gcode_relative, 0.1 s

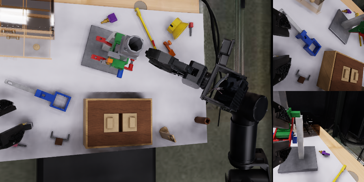R 420 -58 196, 45 76 -46, -13 -46 -88, 27. L 248 302 132, 28 -59 -76, -94 -33 -9, 41. Camera 292 202 876, 4 -30 -95, -1 -95 30

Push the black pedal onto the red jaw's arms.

T1 G91 G1 X0.0 Y0.0 Z0.0 A0.0 B0.0 C0.0 S26.3
T2 G91 G1 X-5.9 Y6.9 Z-2.8 A1.1 B1.1 C-1.2 S41.9
